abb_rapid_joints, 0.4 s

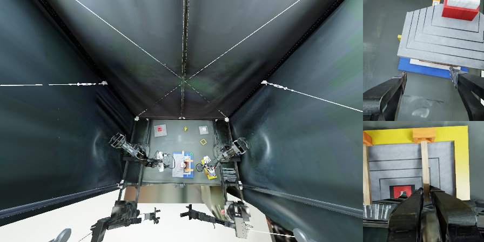R joints 31 -6 41 2 70 11, -119 -294 74, 10 -25 -96, 94 34 1, 7. L joints -32 -19 25 35 55 -58, -105 116 247, 13 -66 -74, -98 -20 1, 60. Camera -180 15 1234, 43 -1 -90, 1 -100 1
T_ROB_R: MoveAbsJ [31.0,-6.3,40.8,2.3,70.4,11.0], vmax, fine, tool0;
T_ROB_R: g_MoveTo 7.5;
T_ROB_L: MoveAbsJ [-31.9,-18.9,25.1,34.8,54.7,-57.8], vmax, fine, tool0;
T_ROB_L: g_MoveTo 60.3;

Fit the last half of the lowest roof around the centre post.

T_ROB_R: MoveAbsJ [24.8,-10.7,31.8,-5.0,84.2,12.9], vmax, fine, tool0;
T_ROB_R: g_MoveTo 0.0;
T_ROB_L: g_MoveTo 59.9;
